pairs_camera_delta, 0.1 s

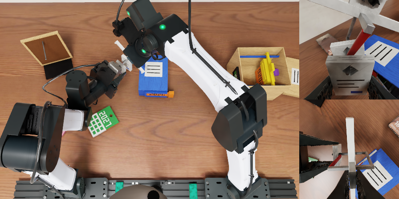R -55 -139 781, -41 7 91, 64 -69 34, 8. L -106 -98 847, 60 -60 53, 74 67 -7, 39. Camera 883, 0 -34 -94

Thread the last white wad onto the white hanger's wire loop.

R: position x=+0 y=+0 z=+0 rotation rx=+0.0 ry=+0.0 rz=+0.1 grip=-8 | L: position x=+4 y=-6 z=+1 rotation rx=+0.1 ry=+0.0 rz=-0.5 grip=-39
